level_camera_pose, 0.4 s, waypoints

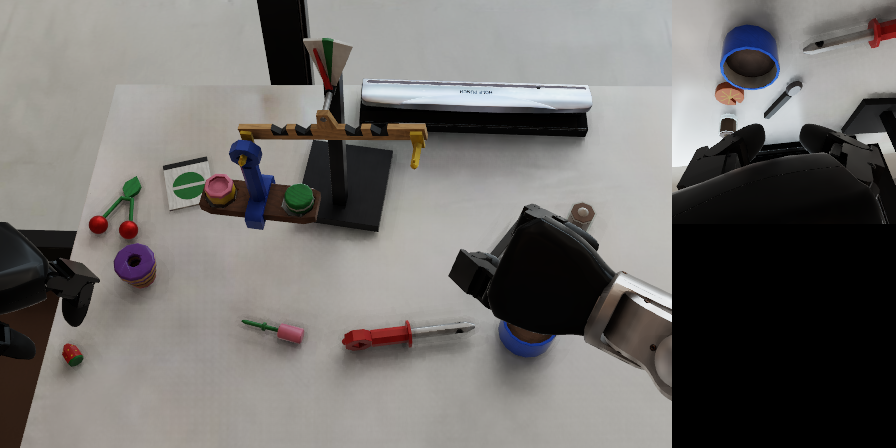R 136 622 312, -1 80 60, -99 -9 11, 30, tips -13 59 126, -14 97 123, -48 37 56. L -288 654 270, 20 94 -27, 80 0 61, 34, tips 24 64 122, 26 106 128, 51 42 48. Camera 708, -3 87 50, 100 4 0
R534655328499580560401491511030t500500500i500500500m500500500 L428664317520594473580500561034t500500500i500500500m500500500

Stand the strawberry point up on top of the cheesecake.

R549661333514587548404500528036t500501500i500499500 L428664317520594473580500561040t500501500
